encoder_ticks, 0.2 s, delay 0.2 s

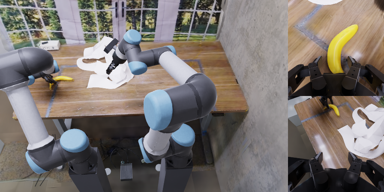R joints -165 -102 120 -131 -70 -40, 392 83 299, 26 43 -86, 86 -51 0, 62. L joints -157 -52 98 -143 -119 76, 600 523 33, 29 -40 -87, -81 -58 0, 62. Camera -543 -37 1143, 65 -4 -76, -6 -100 0
174,889,3415,562,1257,1590,62,266,1455,3163,423,694,2912,62

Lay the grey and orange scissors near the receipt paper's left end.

174,889,3415,562,1257,1590,62,293,1394,3156,507,687,2942,55
